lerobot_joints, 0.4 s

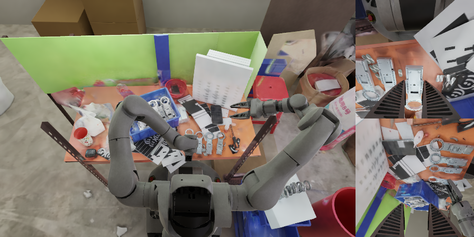R joints 71 -37 157 -88 -80 -58 -54, 517 -251 265, 26 77 -58, -96 14 -24, 53. L joints -39 13 131 -133 19 35 -59, 415 -14 48, 44 -2 -90, 5 100 1, 38. Camera -171 36 1246, 54 2 -84, 3 -100 0
{"right_j1.pos": 70.6, "right_j2.pos": -37.1, "right_j3.pos": 156.8, "right_j4.pos": -87.6, "right_j5.pos": -80.4, "right_j6.pos": -57.9, "right_j7.pos": -53.7, "right_grip.pos": 44, "left_j1.pos": -39.1, "left_j2.pos": 12.5, "left_j3.pos": 131.5, "left_j4.pos": -132.8, "left_j5.pos": 18.8, "left_j6.pos": 34.5, "left_j7.pos": -58.8, "left_grip.pos": 31}

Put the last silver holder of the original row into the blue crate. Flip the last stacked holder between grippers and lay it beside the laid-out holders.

{"right_j1.pos": 70.6, "right_j2.pos": -37.1, "right_j3.pos": 156.8, "right_j4.pos": -87.6, "right_j5.pos": -80.4, "right_j6.pos": -57.9, "right_j7.pos": -53.7, "right_grip.pos": 45, "left_j1.pos": -37.7, "left_j2.pos": 10.1, "left_j3.pos": 133.6, "left_j4.pos": -131.2, "left_j5.pos": 18.7, "left_j6.pos": 36.2, "left_j7.pos": -56.5, "left_grip.pos": 0}
